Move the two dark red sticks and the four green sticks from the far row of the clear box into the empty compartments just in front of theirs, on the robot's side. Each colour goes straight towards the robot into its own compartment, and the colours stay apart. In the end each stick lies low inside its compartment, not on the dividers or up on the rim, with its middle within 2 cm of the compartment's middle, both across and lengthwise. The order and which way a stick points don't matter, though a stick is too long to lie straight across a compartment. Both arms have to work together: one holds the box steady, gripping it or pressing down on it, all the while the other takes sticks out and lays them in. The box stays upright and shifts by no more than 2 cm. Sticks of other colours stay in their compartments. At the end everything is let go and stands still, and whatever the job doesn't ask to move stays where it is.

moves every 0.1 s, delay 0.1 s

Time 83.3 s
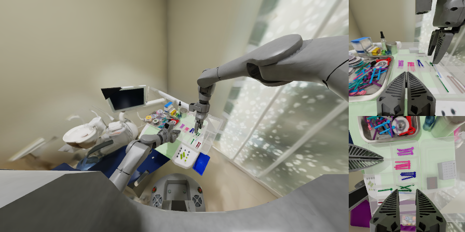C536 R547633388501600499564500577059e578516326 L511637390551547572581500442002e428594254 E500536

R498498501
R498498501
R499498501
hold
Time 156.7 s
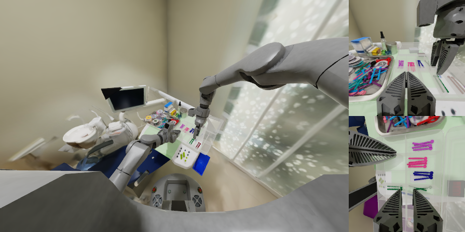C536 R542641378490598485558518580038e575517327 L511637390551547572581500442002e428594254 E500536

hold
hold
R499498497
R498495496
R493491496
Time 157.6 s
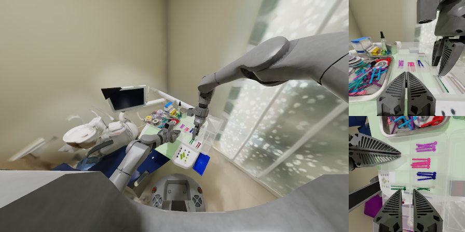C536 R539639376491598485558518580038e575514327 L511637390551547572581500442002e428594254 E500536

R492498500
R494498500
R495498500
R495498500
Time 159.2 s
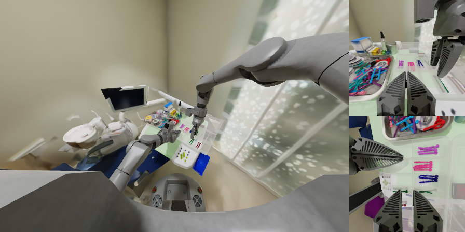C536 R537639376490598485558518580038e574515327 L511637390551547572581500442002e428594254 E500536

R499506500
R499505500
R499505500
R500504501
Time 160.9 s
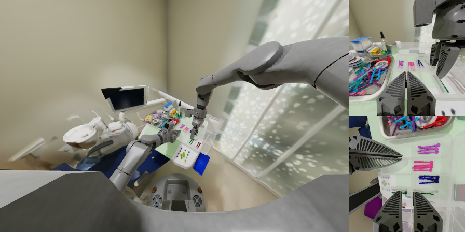C536 R537641377490598485558518580038e573517327 L511637390551547572581500442002e428594254 E500536

R502501501
R502500501
R502500500
hold
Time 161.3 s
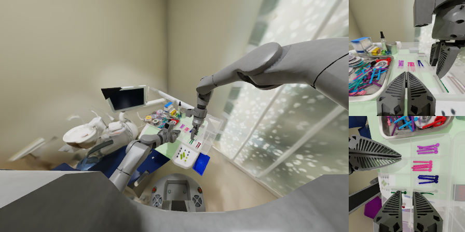C536 R537641377490598485558518580038e573517327 L511637390551547572581500442002e428594254 E500536

hold
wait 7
R499498500
R499496499
R499487499
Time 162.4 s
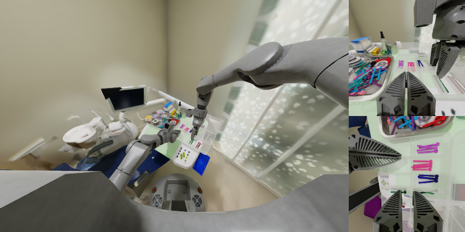C536 R537641377490598485558518580038e574516327 L511637390551547572581500442002e428594254 E500536

R499479499
R498475501
R497474501
R500485505502500499540
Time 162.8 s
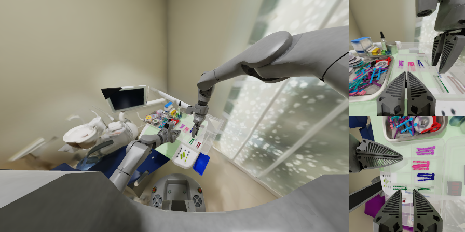C536 R538634377491598485558517580038e575512327 L511637390551547572581500442002e428594254 E500536

R504497508504500498540
R503502508504501498540
R501501507503501498540
R500501506502500499533
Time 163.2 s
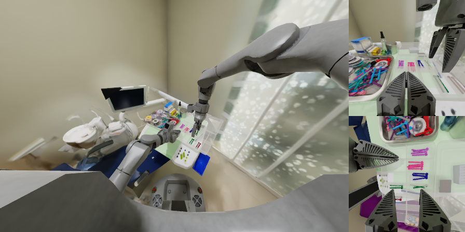C536 R541632381494599491558511581095e575509326 L511637390551547572581500442002e428594254 E500536

R499500504502500500516
R499501505502500499500
R498500504502500499500
R498501504e502504500
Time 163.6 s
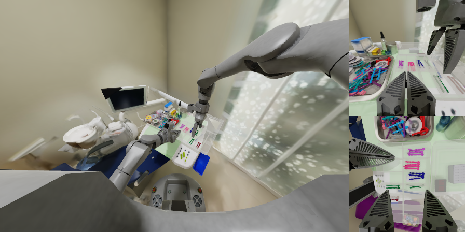C536 R543633383497600494558507581119e575509326 L511637390551547572581500442002e428594254 E500536

R497501501501500500500e503504500
R501503500
R500502498
R498502498
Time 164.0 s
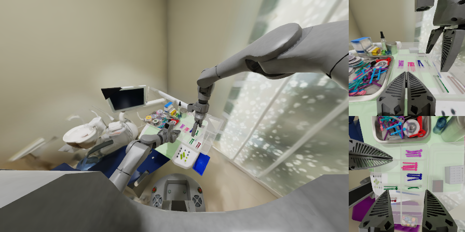C536 R543633385498600496558504581119e576509326 L511637390551547572581500442002e428594254 E500536

R498502498
R498501498
R497501498
R497501498
R498501499
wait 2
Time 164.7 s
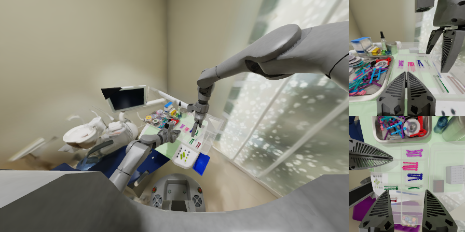C536 R543633384498600496558505581119e576510326 L511637390551547572581500442002e428594254 E500536

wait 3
R499505500
R499510500501501500500
R500514500
R499514498
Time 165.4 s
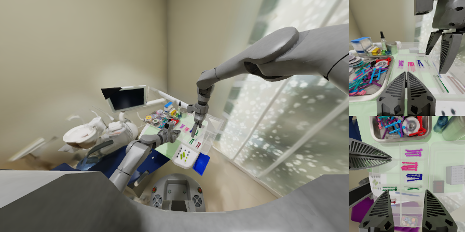C536 R543635385498600497559504581119e576511326 L511637390551547572581500442002e428594254 E500536

R498510499
R498508501
R499508501
R500508501
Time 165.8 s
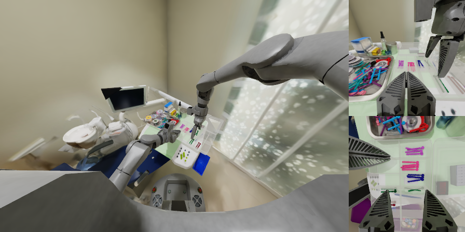C536 R543639384498600496559504581119e576514327 L511637390551547572581500442002e428594254 E500536

R500505501
R501505501
R501505501
R502505501
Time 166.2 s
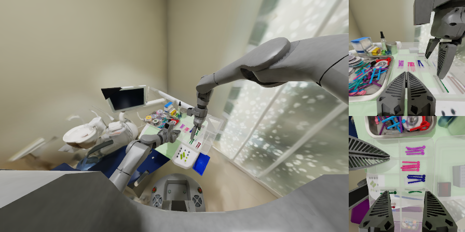C536 R542641384497600496559505581119e575516327 L511637390551547572581500442002e428594254 E500536

R502504501
R502504501
R502504502
R502503502
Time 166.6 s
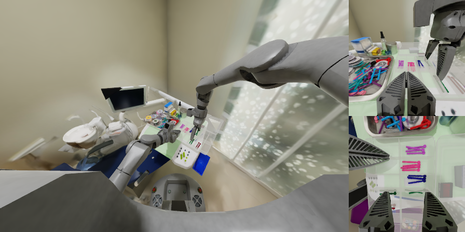C536 R542642384497600496559505581119e575517327 L511637390551547572581500442002e428594254 E500536

R502502501
R502501501
R502501501
R502501500
R502501500
R502501500
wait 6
R501501500
R500501499
R500501498
R499501497
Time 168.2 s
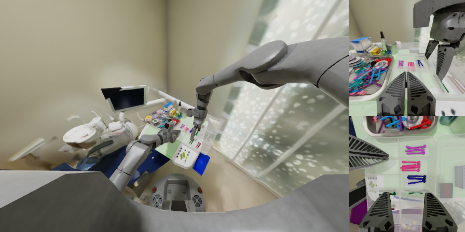C536 R542643384497600497559504581119e575517327 L511637390551547572581500442002e428594254 E500536

R499500497
R498500496
R498500496
R498500496
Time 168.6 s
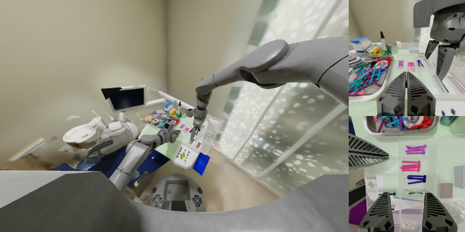C535 R542643384498600497559503581120e575517327 L511637390551547572581500442002e428594254 E500536

R498500496
R498500496
R499500496
R498500496
R498500496
R499500496
R499500496
R498500496
R498500496
R498500496
R498500496
R499500496
R499500496
R498500496
R498499496
R498499496
R498499496
R498499496
R498499496
R498499496
R498499496
R498499496
R498499496
R498499496
R498499496
R498499496
R498499496
R498499496
R498499496
R498499496
R498499496
R498499496
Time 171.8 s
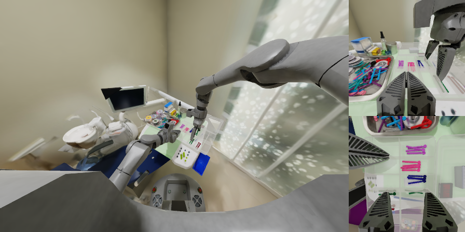C535 R542643384498600497558503581120e575516327 L511637390551547572581500442002e428594254 E500536

R498500497
R498500497
R498500497
R498500498
R498500498
R498499498
R498499498
R498500498
R498500498
R498500498
R498500498
R498500499
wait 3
R499500498
R499500497
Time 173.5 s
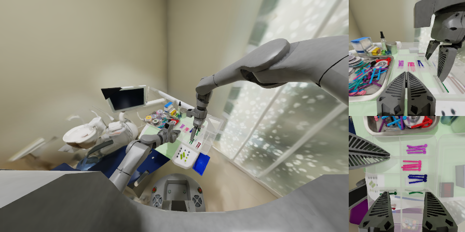C535 R542643383498600497559504581120e575516327 L511637390551547572581500442002e428594254 E500536

R499500497
R499500498
hold
hold
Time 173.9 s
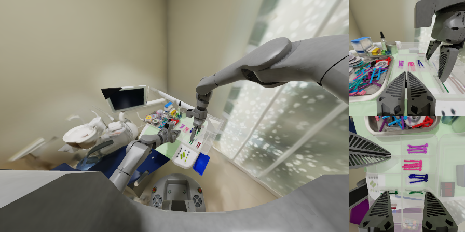C535 R542643383498600497559504581120e576515327 L511637390551547572581500442002e428594254 E500536

R500498500
R500496501
R501489503
R503482505
R503476506
R503474505
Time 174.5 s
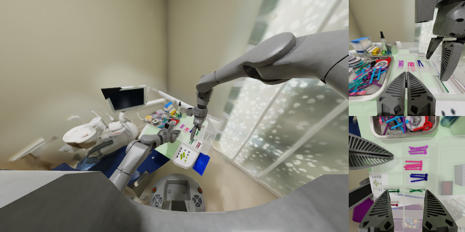C536 R541638382497600495559505581120e576513326 L511637390551547572581500442002e428594254 E500536

R499481501499499500460
R494489496497499502460
R496495497498500502460
R498496498498500502464
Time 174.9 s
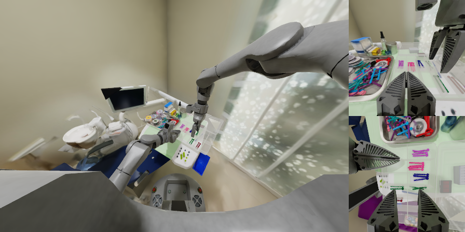C536 R539632379495600492559510580071e576509326 L511637390551547572581500442002e428594254 E500536

R498497498498500502473
R501498501499500501495
R501500501
R501500500499499500500
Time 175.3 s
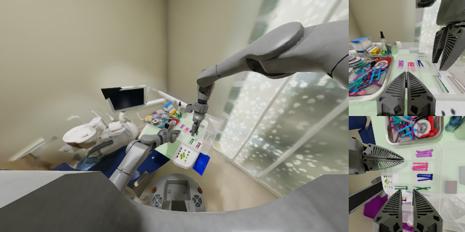C536 R537631377491599488559515580038e576509326 L511637390551547572581500442002e428594254 E500536

R500500498498499501500
R503502501e502506500
R504503503
R503502501
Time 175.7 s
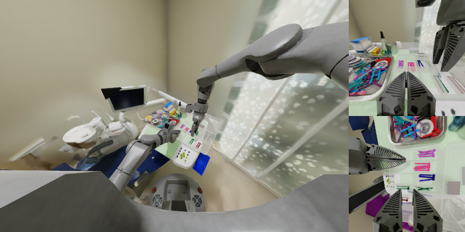C536 R536631376490598485558518580038e576510326 L511637390551547572581500442002e428594254 E500536

R503501503
R502501503
R502500503
R502500503
R502501503
R502501503
R501500502
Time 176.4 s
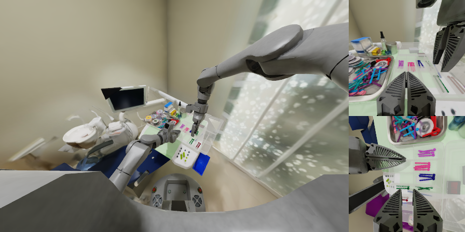C536 R536631376490598486558517580038e576511326 L511637390551547572581500442002e428594254 E500536

hold
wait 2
R501508501
R501515502
R500518500
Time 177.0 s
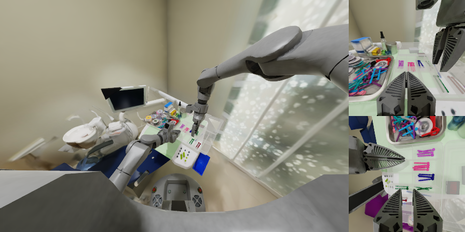C536 R537632376491599486558517580038e576512326 L511637390551547572581500442002e428594254 E500536

R499519498
R499515498
R499511498
R500508499
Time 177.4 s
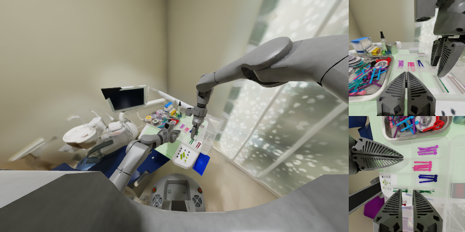C536 R537638376491599486558517580038e575516327 L511637390551547572581500442002e428594254 E500536

R500507499
R500505500
R501505500
R502504501
